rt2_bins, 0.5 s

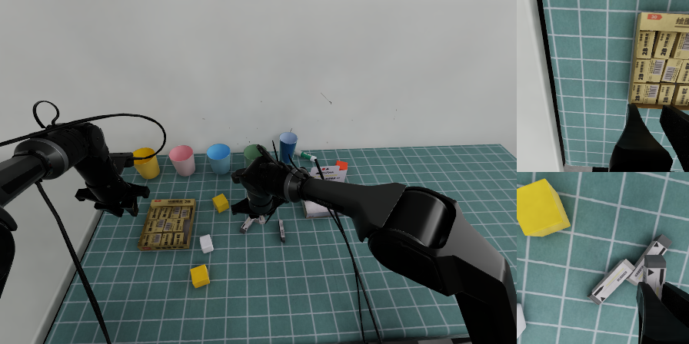R 367 30 49, 23 -1 -97, 19 -98 6, 14. L 336 352 122, 0 1 -100, 4 -100 -1, 28. Camera 25 49 603, 66 -3 -75, -3 -100 1

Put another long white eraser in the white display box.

0 133 105 135 115 119 194 237 128 128 128 128 128 128 185
